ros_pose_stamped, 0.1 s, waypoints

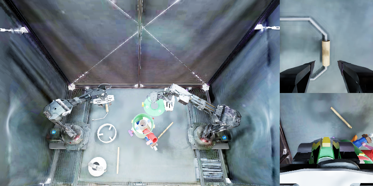R 145 -178 276, -1 -1 -100, -100 7 1, 17. L 230 265 61, -1 1 -100, 21 -98 -1, 42. Camera -248 10 1228, 45 -1 -89, 0 -100 1
right_pose: {position: {x: 0.1452, y: -0.1781, z: 0.2760}, orientation: {x: 0.683, y: -0.731, z: 0.003, w: 0.008}}
right_gripper: {position: 0.0175}
left_pose: {position: {x: 0.2304, y: 0.2647, z: 0.0611}, orientation: {x: -0.994, y: -0.108, z: 0.005, w: 0.006}}
left_gripper: {position: 0.0419}

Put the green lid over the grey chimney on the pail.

right_pose: {position: {x: 0.0796, y: -0.1201, z: 0.3022}, orientation: {x: 0.752, y: -0.659, z: 0.001, w: 0.004}}
right_gripper: {position: 0.0000}
left_pose: {position: {x: 0.2300, y: 0.2638, z: 0.0612}, orientation: {x: -0.995, y: -0.104, z: 0.003, w: 0.006}}
left_gripper: {position: 0.0421}
